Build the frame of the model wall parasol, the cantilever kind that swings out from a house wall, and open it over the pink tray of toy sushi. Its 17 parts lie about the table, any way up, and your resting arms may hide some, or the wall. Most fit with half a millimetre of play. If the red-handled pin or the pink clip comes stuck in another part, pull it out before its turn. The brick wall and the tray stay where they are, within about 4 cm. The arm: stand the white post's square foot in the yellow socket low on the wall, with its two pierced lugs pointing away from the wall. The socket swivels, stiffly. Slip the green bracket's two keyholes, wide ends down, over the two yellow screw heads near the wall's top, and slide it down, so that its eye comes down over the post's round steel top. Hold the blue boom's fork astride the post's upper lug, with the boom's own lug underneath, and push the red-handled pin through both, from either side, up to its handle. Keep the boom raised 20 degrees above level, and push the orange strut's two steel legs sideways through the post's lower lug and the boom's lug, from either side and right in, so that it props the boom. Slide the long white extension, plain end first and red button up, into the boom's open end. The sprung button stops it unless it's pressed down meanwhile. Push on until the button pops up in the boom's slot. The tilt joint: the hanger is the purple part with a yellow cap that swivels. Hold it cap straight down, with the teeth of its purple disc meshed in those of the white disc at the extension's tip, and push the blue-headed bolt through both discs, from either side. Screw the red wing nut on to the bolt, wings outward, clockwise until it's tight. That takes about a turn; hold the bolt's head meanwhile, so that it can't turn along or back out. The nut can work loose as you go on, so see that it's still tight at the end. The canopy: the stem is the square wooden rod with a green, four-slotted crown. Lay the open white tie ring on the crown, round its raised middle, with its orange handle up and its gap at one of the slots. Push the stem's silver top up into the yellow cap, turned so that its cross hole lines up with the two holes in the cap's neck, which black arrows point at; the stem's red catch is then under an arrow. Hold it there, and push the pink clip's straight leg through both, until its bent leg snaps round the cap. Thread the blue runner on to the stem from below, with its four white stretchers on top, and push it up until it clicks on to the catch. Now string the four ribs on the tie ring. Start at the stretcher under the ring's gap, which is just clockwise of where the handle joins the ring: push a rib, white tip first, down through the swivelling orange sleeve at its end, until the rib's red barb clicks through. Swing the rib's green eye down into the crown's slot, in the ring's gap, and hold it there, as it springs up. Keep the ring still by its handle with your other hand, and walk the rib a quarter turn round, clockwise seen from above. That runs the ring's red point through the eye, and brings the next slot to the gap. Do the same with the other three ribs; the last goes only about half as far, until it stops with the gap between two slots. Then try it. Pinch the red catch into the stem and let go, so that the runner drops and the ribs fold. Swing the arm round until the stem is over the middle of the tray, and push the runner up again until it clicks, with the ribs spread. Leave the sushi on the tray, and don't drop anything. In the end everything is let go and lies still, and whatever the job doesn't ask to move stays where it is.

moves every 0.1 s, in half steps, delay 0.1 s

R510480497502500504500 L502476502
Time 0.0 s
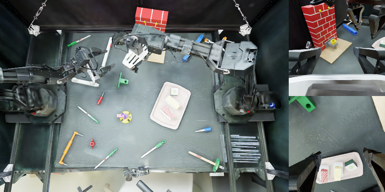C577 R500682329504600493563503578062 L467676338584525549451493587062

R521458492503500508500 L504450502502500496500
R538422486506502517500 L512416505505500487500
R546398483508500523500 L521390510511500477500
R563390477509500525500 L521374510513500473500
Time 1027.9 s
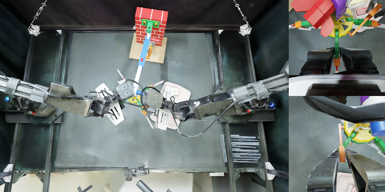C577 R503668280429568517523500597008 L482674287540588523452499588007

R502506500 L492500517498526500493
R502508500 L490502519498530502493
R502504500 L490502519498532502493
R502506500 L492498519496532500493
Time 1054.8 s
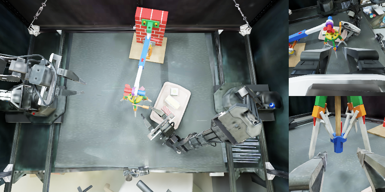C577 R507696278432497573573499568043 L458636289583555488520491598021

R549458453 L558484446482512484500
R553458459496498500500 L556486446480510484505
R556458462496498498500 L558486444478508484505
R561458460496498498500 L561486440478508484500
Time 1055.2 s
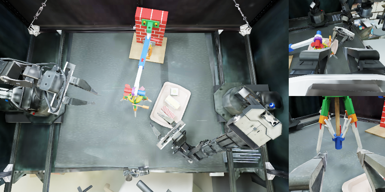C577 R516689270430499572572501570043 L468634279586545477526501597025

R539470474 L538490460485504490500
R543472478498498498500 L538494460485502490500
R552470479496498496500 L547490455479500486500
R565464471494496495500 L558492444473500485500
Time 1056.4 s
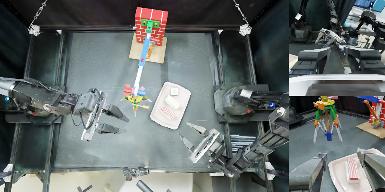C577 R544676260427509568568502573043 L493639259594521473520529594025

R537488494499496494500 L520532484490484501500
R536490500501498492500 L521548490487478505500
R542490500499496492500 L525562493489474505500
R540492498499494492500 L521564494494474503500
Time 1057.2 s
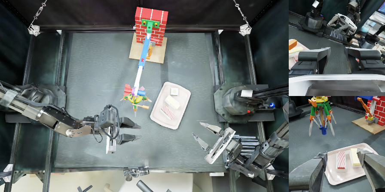C577 R554673260425514565565500576043 L501660257597526500490537592025

L488574521507472507500
L486568519508474505500
L480566522510474505500
L475566527512474503500
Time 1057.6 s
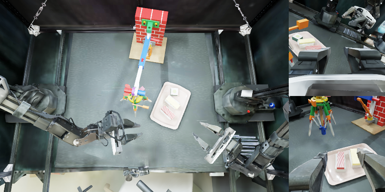C577 R554673260425514565565499576043 L500674260594529517473533590025

L475558529512474503500
L468558533514474503500
L464556536516474504500
L466548533516478502500
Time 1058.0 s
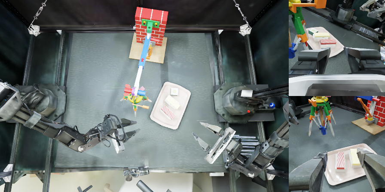C577 R554673260425514565565499576043 L496686265589530535457525587025

L462544536518478500500
L455546541522474500500
L462532534518480500500
L458530538522480500500
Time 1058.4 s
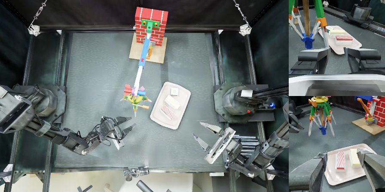C577 R554673260425514565565498576043 L490695271582526551444515582025

L453530545526478499500
L462520536520484498500
L470514539520486498500
L477512542520486498500
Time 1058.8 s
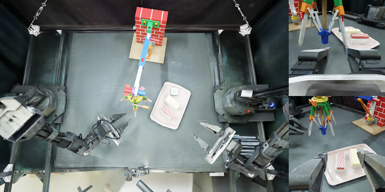C577 R554673260425514565565498576043 L485700277576519562436505576025

L479512544520486498500
L494504540512490497500
L508496535504494496500
L513494532
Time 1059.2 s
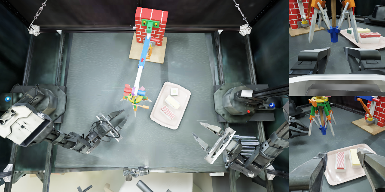C577 R554673260425514565565498576043 L483703282572512568432498573025

L516492524
L514490518
L514490518
L514490520
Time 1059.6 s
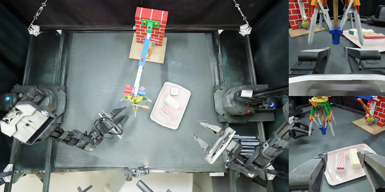C577 R554673260425514565565498576043 L485704285572512569431498572025

L514490518
L509490513
L505488509
L501488506
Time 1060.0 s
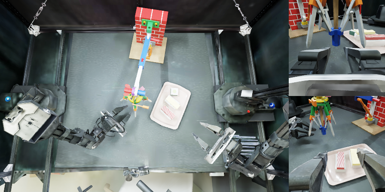C577 R554673260425514565565498576043 L487704286572512569431498572025

L501488506
L501490506
L501490506
L500488504
L499490506
L499490506
L499490506
L499490506
L502488504
L499490506
L500488504
L500490504
L500490504
L500490504
L499490506
L499490506
L500490504
L498490502
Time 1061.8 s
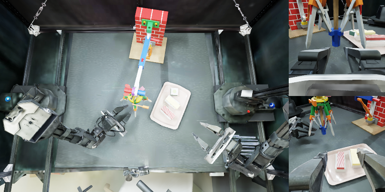C577 R554673260425514565565498576043 L487704287572512569431499572025

L498490502
L498490502
L498490504
L498490502
L503490506
L509488509
L511486509
L513482509
L513482507500502496500
L513480507
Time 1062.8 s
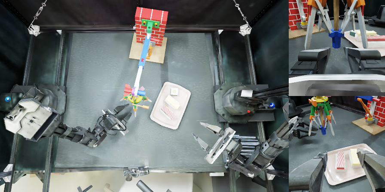C577 R554673260425514565565498576043 L489704288572512568431499572025

L515480508
L515482510
L513484509
L515482510
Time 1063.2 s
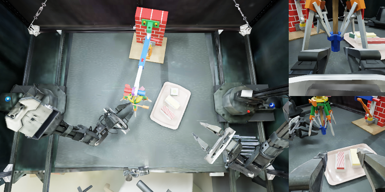C577 R554673260425514565565498576043 L491703290572511568431499573025

L515484510
L513482509
L511488509
L511492509
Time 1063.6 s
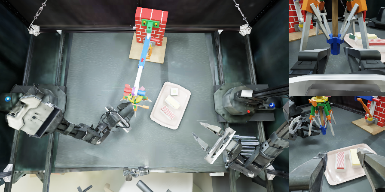C577 R554673260425514565565498576043 L492703291572511568431499573025

L511496511
L509496509
L509500511
L511498511
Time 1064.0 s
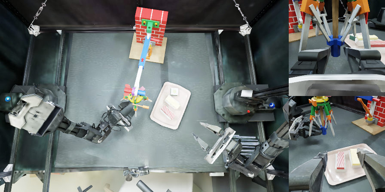C577 R554673260425514565565498576043 L494703292572511568432499573025

L511498513
L509500509
L504502504
hold
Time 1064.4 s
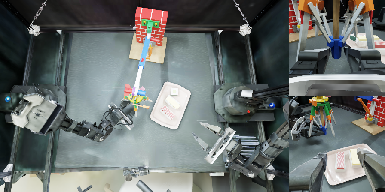C577 R554673260425514565565498576043 L495703294572511568431499573025

hold
L502496498
L502494498
L502494500
L500496500
hold
L500496500
L500496500
L500496502
L500496502
hold
L500496502
L500496502
L500496500
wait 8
L500498502500500502475
L500500502500500502475
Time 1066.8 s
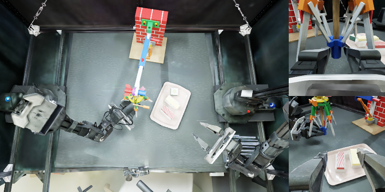C577 R554673260425514565565498576043 L495703294572511568432500573019

L500500500500500502481
L500500502500500500481
L500500500500500500481
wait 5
L528494497
L555488492
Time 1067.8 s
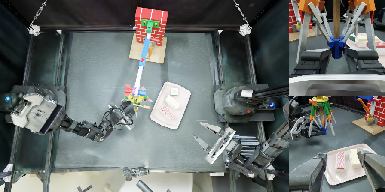C577 R554673260425514565565498576043 L496703293572511568431500573020

L577486490
L583486491
L585492495
L587496497
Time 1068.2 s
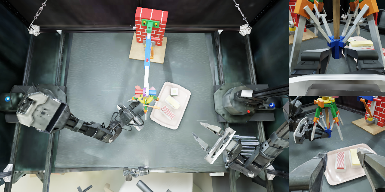C577 R554673260425514565565498576043 L509701292572512569431500572020

L588494501
L588496505
L589496510
L589494512500504498490
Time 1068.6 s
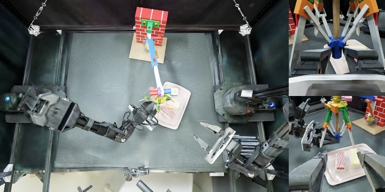C577 R554673260425514565565498576043 L522701293572512569431500572020

L587494517
L586494521
L586492523
L578490524502502498490
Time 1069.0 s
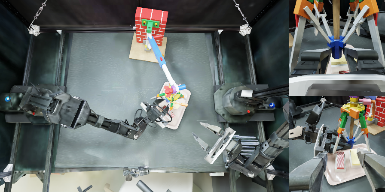C577 R554673260425514565565498576043 L536701297572513568431499573020

L559490516
L522486500
L496484485
L484484480
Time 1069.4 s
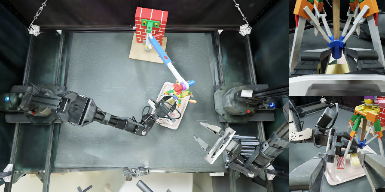C577 R554673260425514565565498576043 L541702300572512569431498572020

L482482478
L484478476499504494490
L486478476499504494490
L492474477499504494490
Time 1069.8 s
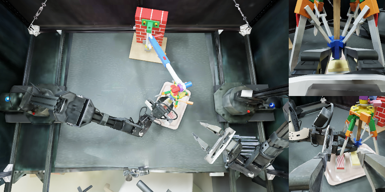C577 R554673260425514565565498576043 L537702298572512569431498572020

L498478480
L504474480500504496490
L505480487
L507482493499502494490
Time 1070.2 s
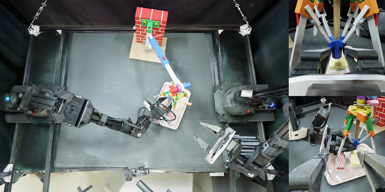C577 R554673260425514565565498576043 L536702298572512569431498572020

L509486495
L507486495
L507486493
L507484493
L507486495
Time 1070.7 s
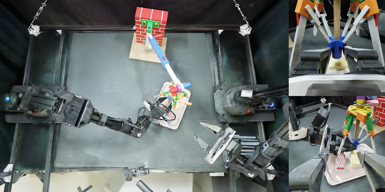C577 R554673260425514565565498576043 L536702298572512568431499573020

L507486493
L507486493
L507486495
L507486493
L507486495
L505490494
L504490496
L505488494
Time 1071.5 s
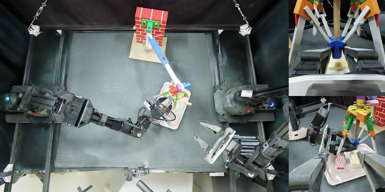C577 R554673260425514565565498576043 L536702298572511568432499573020

L504490496
L505490494
L504490498
L504488498
L504488498
L502492496
L504490496
L504492498
L504492498
L502490496
L502492498
L504488498
L502492498
L502486498
L500480498498502500490
L500476498
L500478500
L496486500
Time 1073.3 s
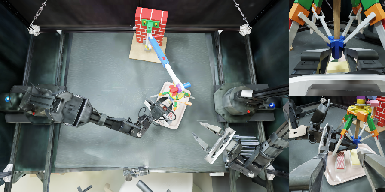C577 R554673260425514565565498576043 L537698297573511567432501573020

L496490502
L496486502
L496488502
L496486502
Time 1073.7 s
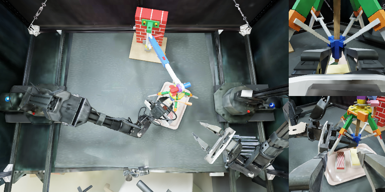C577 R554673260425514565565498576043 L537696297573511567432501573020

L496486502
L496486502
L496486502
L496484500
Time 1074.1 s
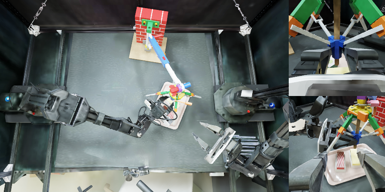C577 R554673260425514565565498576043 L537694297573511567432501573020

L496484500
L496486500
L496486500
L498488500
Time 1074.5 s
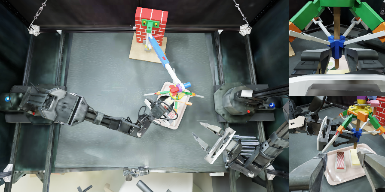C577 R554673260425514565565498576043 L537691297573512567432501573020

L496486500
L496482500
L498482500
L498482498
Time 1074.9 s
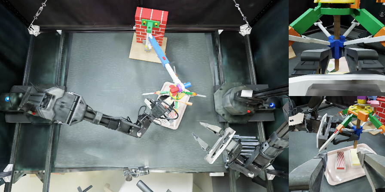C577 R554673260425514565565498576043 L537689297573512567432501573020

L500482500500500500490
L502482496
L502478498500500498490
L502482498
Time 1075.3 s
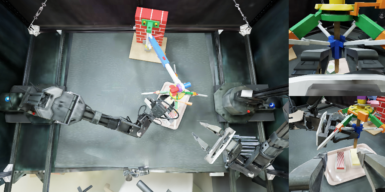C577 R554673260425514565565498576043 L537688297573512568432500573020

L504478496
L502474498
L502474498
L502472496
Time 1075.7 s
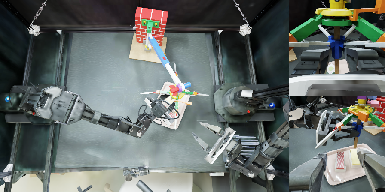C577 R554673260425514565565498576043 L537685297573511568432500573020

L502474498
L503476494
L502472496
L502470496
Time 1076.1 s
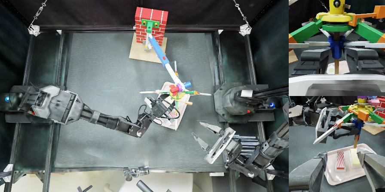C577 R554673260425514565565498576043 L537684298572512568432500573020

L504468496
L504466496
L502466496
L505464494
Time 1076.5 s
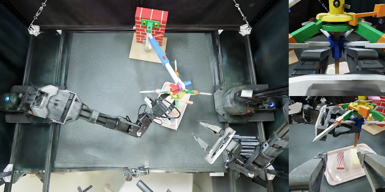C577 R554673260425514565565498576043 L537682298572512568431500573020

L500500500500500500490
L500500500
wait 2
L500506500
L500514496500502504490
L500512498
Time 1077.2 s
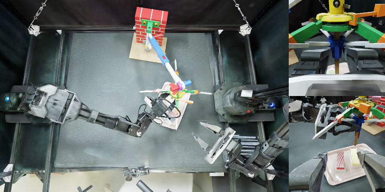C577 R554673260425514565565498576043 L537681298572513568431501573020

L500516496
L498520500502502504490
L498526500504504504490
L498528500504504504490
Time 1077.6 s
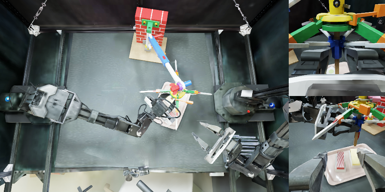C577 R554673260425514565565498576043 L537682297573513567432500573020

L500532500503504506490
L500534500503504506490
L500530500503502506490
L500524502
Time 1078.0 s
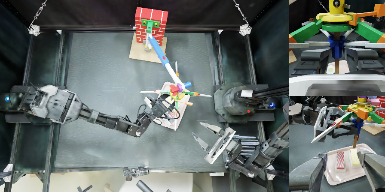C577 R554673260425514565565498576043 L537684297574513566433500575020

L498520502
L498518504502500502490
L498520504
L498518502
L498520504
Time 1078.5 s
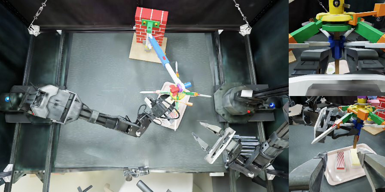C577 R554673260425514565565498576043 L537684297574513566434500575020

L498518504
L498518504
L498518504
L498520504
L498516504
L498514504
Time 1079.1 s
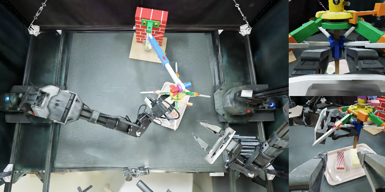C577 R554673260425514565565498576043 L537685297574513566434499575020

L498512502
L498510502
L498508500
L498510500
L498510502
L498512502
L498512500
L498508500
L498510500
L498510500
L498510500
L498510500
L498510502
L498510502
L498510502
L498510502
L498510500500500502515
L498510500500500502515
L498510500500500502512
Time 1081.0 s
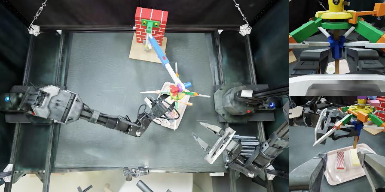C577 R554673260425514565565498576043 L537685297574512566434499575032

L498510500
L498512500
L498512500
L498512500
